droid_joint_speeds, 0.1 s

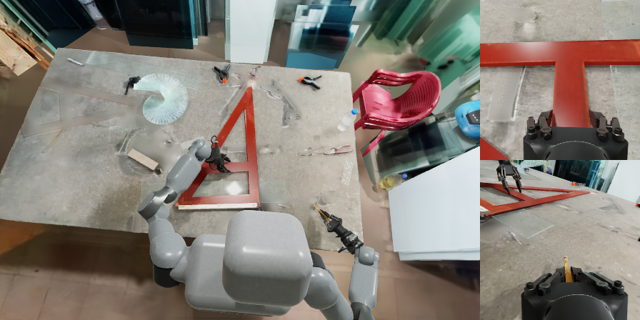R joints 73 -54 -122 84 20 26 -53, 300 -413 49, 71 53 -46, 66 -73 19, 13. L joints 24 -62 16 -67 12 20 66, 522 92 17, 7 -50 -86, -99 -12 -1, 65. Camera 21 17 1404, 37 1 -93, 8 -100 2

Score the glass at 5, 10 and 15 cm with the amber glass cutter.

[0.17, -0.55, 0.07, -0.22, 0.35, 0.12, -0.31, 1.00, 0.00, 0.00, 0.00, 0.00, 0.00, 0.00, 0.00, 0.74]
